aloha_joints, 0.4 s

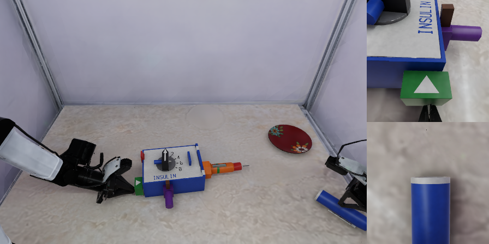R joints -29 72 41 -52 -20 -71, 209 -445 75, 25 24 -94, 69 -72 0, 60. L joints -19 102 34 12 52 45, 263 173 35, 7 -86 -51, -99 -13 8, 0. Camera -169 10 665, 77 0 -64, 0 -100 0
[-0.325, 1.783, 0.591, 0.208, 0.899, 0.793, 0.00, -0.510, 1.258, 0.713, -0.905, -0.341, -1.240, 0.63]

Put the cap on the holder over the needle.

[-0.325, 1.783, 0.591, 0.208, 0.899, 0.793, 0.00, -0.500, 1.264, 0.710, -0.895, -0.328, -1.230, 0.63]
